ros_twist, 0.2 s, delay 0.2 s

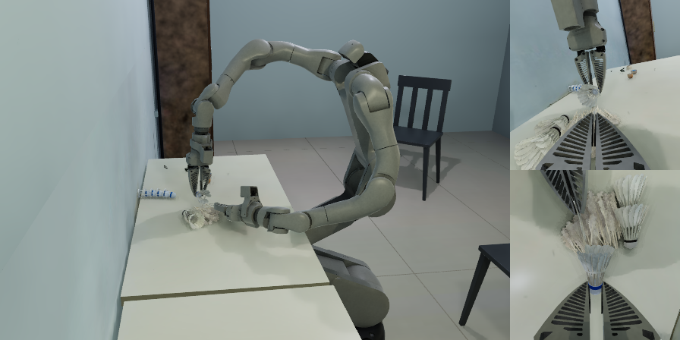R 575 -56 55, 9 5 -100, 95 31 10, 20. L 504 66 45, 57 -80 -20, -81 -51 -28, 3. Camera 543 1784 816, -10 -93 -34, -99 10 0

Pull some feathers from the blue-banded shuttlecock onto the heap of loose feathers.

right_twist: {linear: {x: -0.003, y: -0.006, z: -0.001}, angular: {x: 0.07, y: -0.20, z: -0.05}}
right_gripper: {position: 0.000}
left_twist: {linear: {x: 0.017, y: 0.004, z: -0.008}, angular: {x: -0.01, y: 0.10, z: 0.03}}
left_gripper: {position: 0.000}
